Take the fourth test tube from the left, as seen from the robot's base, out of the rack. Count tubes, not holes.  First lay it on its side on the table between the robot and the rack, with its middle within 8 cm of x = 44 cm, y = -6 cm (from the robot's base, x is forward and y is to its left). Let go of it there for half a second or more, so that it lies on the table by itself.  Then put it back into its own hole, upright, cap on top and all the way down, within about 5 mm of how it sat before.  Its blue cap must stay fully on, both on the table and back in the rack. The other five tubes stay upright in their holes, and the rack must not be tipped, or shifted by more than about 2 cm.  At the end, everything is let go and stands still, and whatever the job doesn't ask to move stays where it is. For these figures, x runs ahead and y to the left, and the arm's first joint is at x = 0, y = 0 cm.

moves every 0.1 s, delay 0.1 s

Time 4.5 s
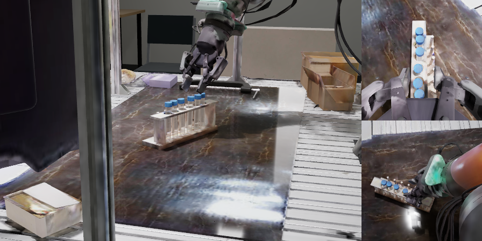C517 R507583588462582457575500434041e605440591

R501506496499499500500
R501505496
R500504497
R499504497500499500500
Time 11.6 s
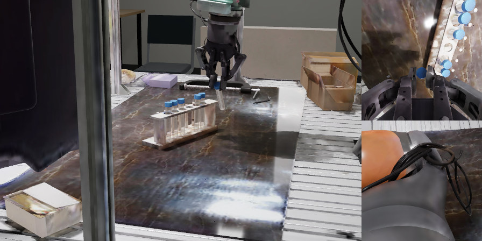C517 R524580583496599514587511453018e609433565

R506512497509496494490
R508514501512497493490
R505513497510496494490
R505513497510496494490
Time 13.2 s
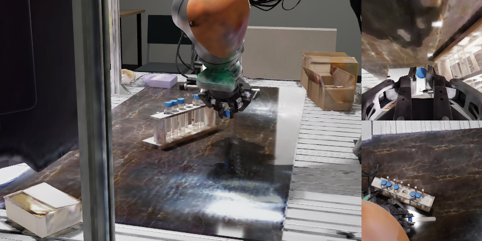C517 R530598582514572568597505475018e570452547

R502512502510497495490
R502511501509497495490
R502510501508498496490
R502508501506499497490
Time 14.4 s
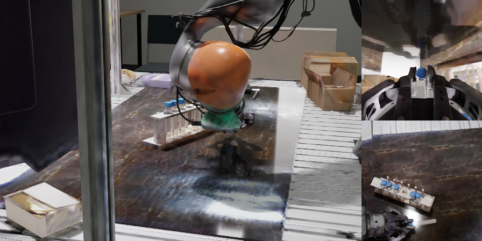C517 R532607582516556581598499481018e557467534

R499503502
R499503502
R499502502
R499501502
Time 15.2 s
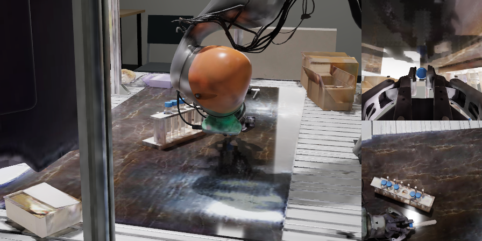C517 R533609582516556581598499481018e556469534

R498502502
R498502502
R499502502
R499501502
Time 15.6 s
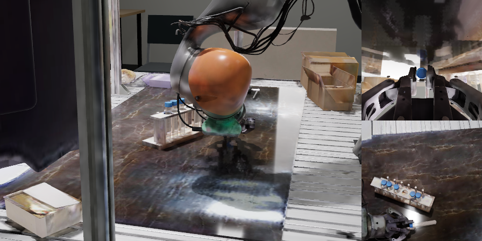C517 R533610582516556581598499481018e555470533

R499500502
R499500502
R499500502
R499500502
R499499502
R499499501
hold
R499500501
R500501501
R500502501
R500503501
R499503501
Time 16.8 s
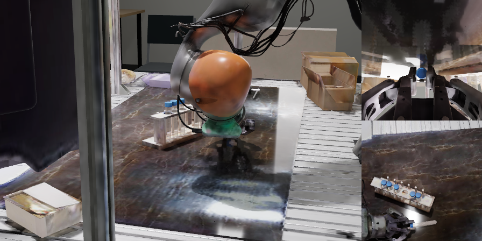C517 R533611582516556581598500481018e554470533

R499502500
R500500500
hold
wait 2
R500500500500500500527
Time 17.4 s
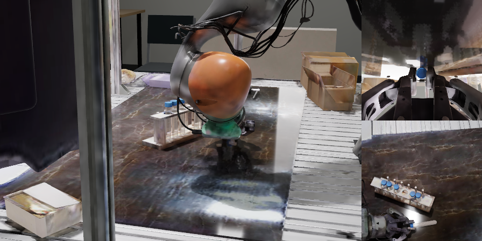C517 R533611582516556582598500481018e554471533

R500500500500500500527
R500500500500500500527
R500500500500500500520
R500500500500500500508
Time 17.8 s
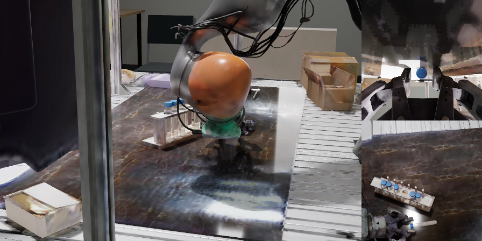C517 R533611582516556582598500481045e554471533

hold
hold
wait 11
R501500501500500500460
R502500503500500500460
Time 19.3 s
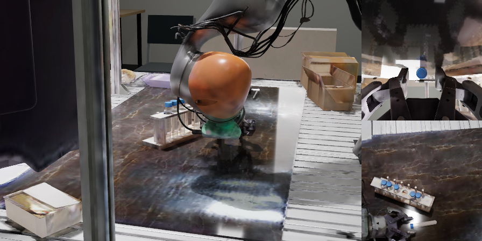C517 R533612582516556582598500481045e554471533

R501500502500500500460
R500500501500500500469
R500501500500500500481
R500501500500500500481
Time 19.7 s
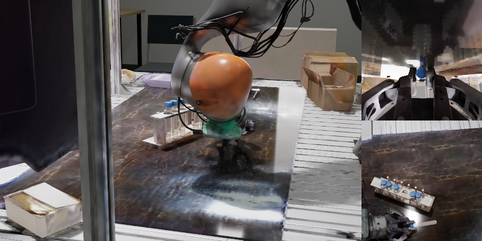C517 R533611583516555582598500481018e555469534

R500501501500500500481
hold
R499488500495501502490
R498476500491503504490
R495467500486505508490
R492467499483505510490
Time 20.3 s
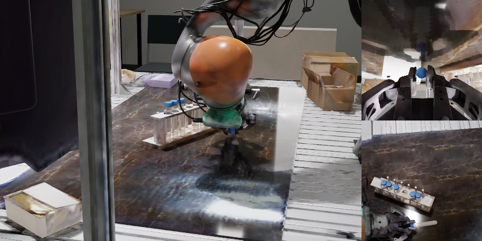C517 R533606582516565575598501479018e562460540

R491466500482506511490
R490466500482506511490
R489467501482506511490
R489467501482506511490
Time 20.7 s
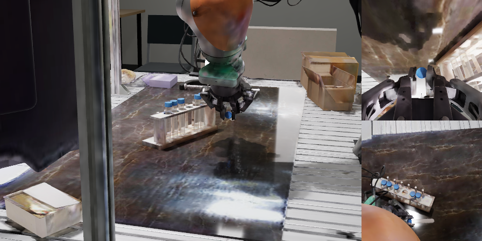C517 R530595581511583554595506471018e581444554

R488468502482506510490
R487469502482507510490
R486470503482507511490
R486471504483507511490
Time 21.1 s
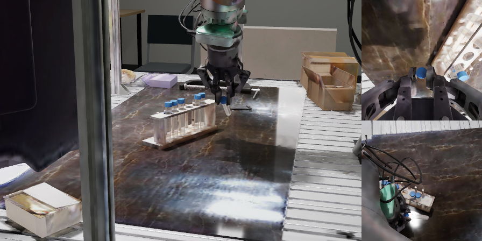C517 R526585580503595530592509462018e599436562

R487472505483507510490
R487473504483506510490
R486474506483507510490
R486475506483507510490
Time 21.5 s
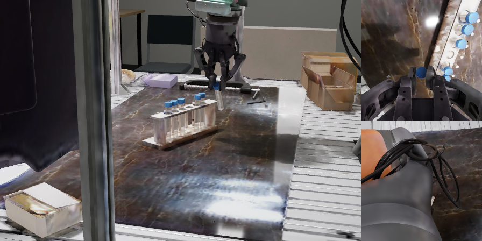C517 R522576579492600504588509453018e612432565

R486477508483507510490
R487478508483507510490
R488479509483507509490
R489480510483507508490
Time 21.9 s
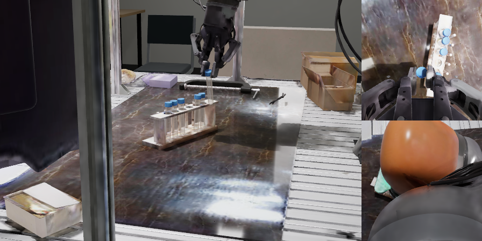C517 R516568578479596480583507445018e617431568

R488482510483507508490
R489485510483507508490
R490486511486506507490
R490487512488506505490
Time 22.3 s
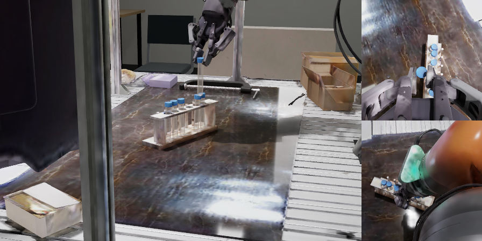C517 R511561580466586461578503438018e617432572

R489487512493503503490
R489489513
R491494509
R494501506
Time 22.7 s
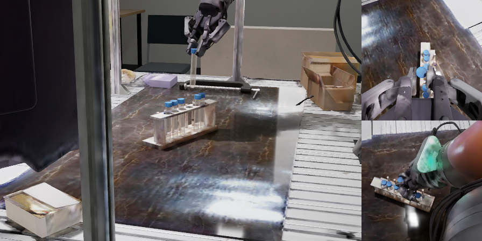C517 R507556584462582457576501436018e615433576

R497504504
R497504504
R498504503
R499504502
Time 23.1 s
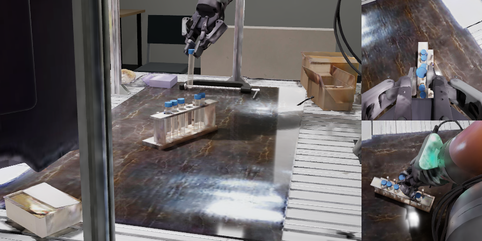C517 R506558585463582457576501435018e613434577

R499504501
R500504501
R500504500
R500504500
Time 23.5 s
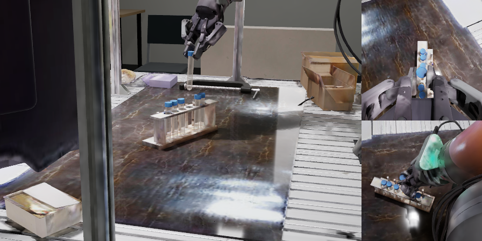C517 R506559585463582457576501435018e613434578

R500503500
R500503500
R500503500
R500503500
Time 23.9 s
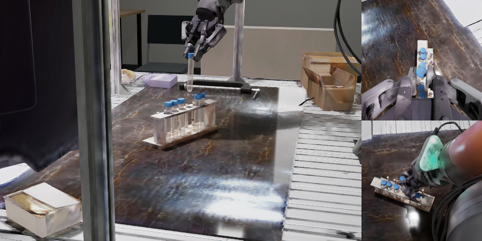C517 R506560585463582457576501436018e613434578

R500503500
R499503500
R499503500
R499502500
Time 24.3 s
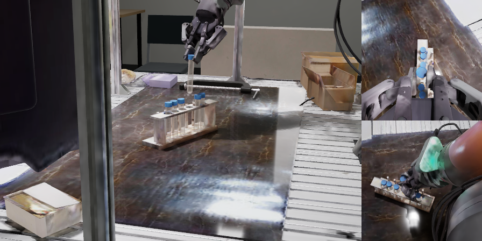C517 R506562585463582457576501435018e612434578

R500502500
R500502500
hold
hold
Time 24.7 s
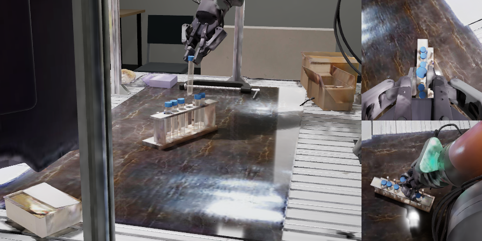C517 R506562585463582457576501436018e612434579

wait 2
R500506500
R500512500
R501515499
R501515499
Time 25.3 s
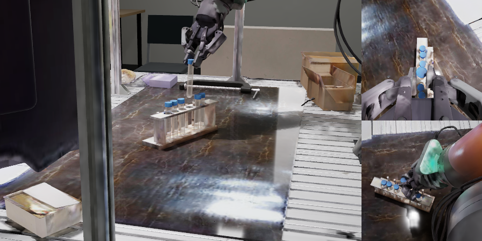C517 R506566586462582457576501435018e611435580

R501515499
R500512498
R500512498
R500514499
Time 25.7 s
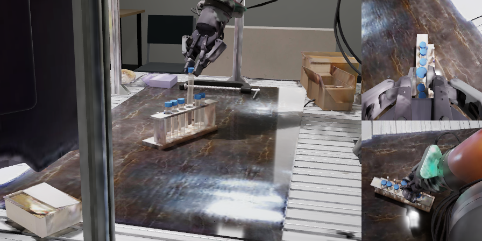C517 R506571586462582457576501435018e609436582

R501511498
R501511498
R499512499
R500514499499500499490
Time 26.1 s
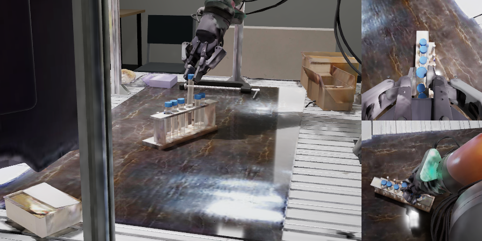C517 R506576586462582457576501435018e607437585

R500513499
R499511500
R499510500
R500509499
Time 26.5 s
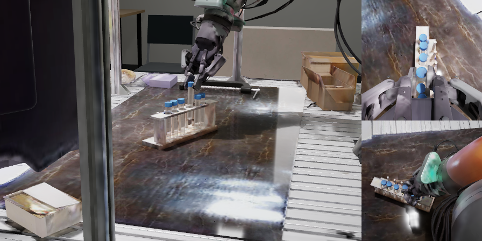C517 R506580586463582457576500435018e604439587

R500509499499500499490
R500507499
R499507500
R499506500
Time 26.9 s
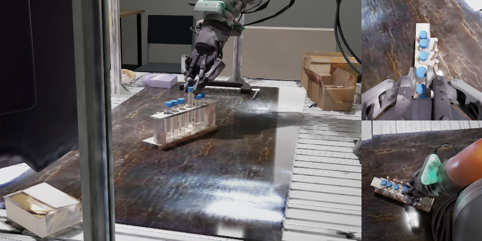C517 R506583586464582456576499435018e603440589

R500506499
R500505499
R500504499
R499504499
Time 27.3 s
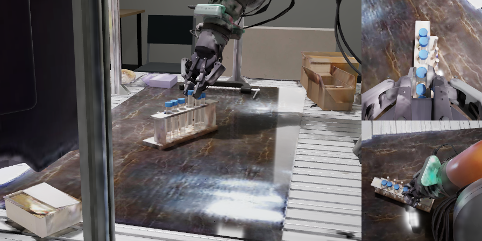C517 R506585586464582456576499435018e602441590

R499503499
R500502499
R500502499
R500503499
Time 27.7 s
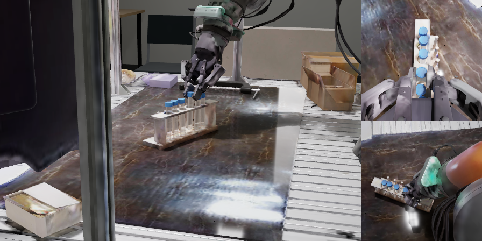C517 R506586586464582456576499435018e601441591

R500503499
R500502499
R499502500
R499502500
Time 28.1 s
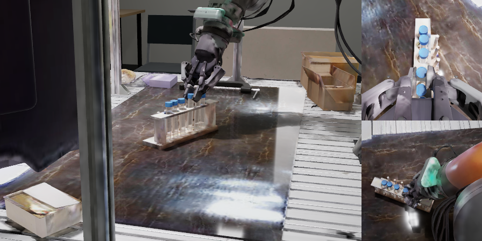C517 R506587586464582456576499435018e601442591

R499502500
R499502500
R499502500
R500502500
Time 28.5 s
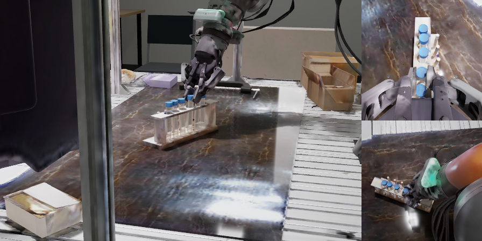C517 R506588586464582456576499435018e600442592

R500502500
hold
hold
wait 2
R499500499500500500531
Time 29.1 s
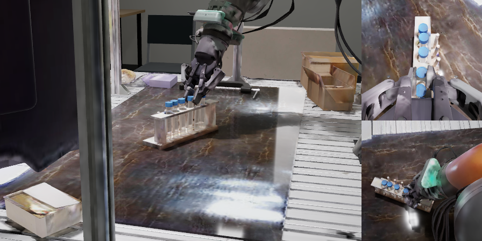C517 R506589586464582456576499435018e600442592

R499500499500500500531
R500500499500500500531
R500500499500500500523
R500496500500500500539
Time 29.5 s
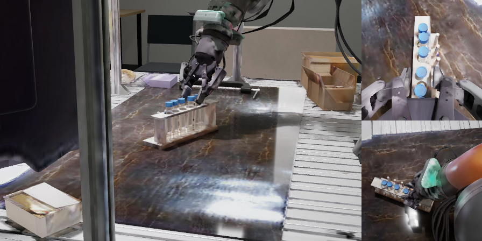C517 R506589586464582456576499435049e600442592

R501492501500500500528
R503480505500500500528
R504470509500500500520
R504463513501500501508
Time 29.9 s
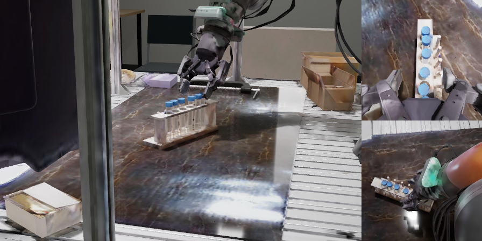C517 R508583586465582455576497436078e603440590

R505461513
R504468512
R502475511
R501486506
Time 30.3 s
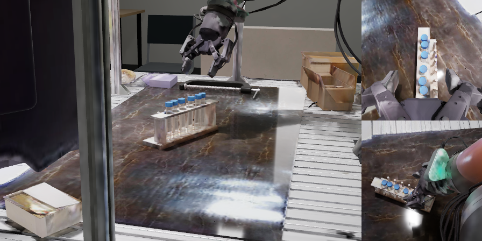C517 R510572589464582455577498436077e608437585

R500493504
R501498502
R501499502
R500499502
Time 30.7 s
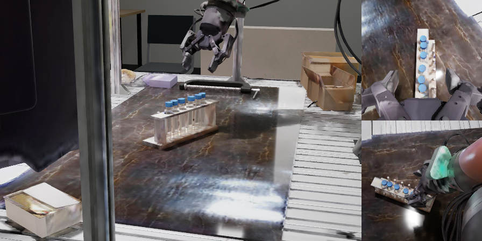C517 R509570590464582456576499436077e609437584

R500499502
R501499502
R501499501
hold
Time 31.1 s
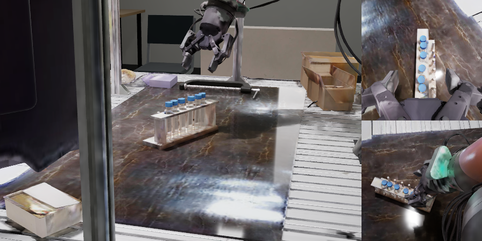C517 R509570590464582456576499436077e609437584

hold
R500499502
R500499502
hold
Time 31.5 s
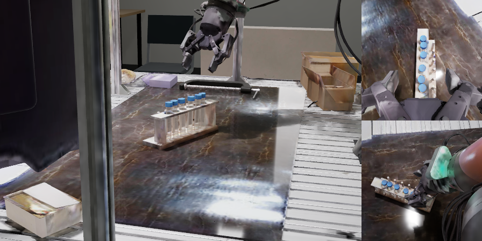C517 R509570590464582456576499436077e609437584

hold
hold
hold
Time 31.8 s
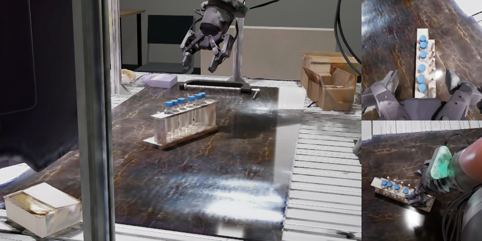C517 R509570590464582456576499436077e609437584

hold
hold
hold
hold
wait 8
done
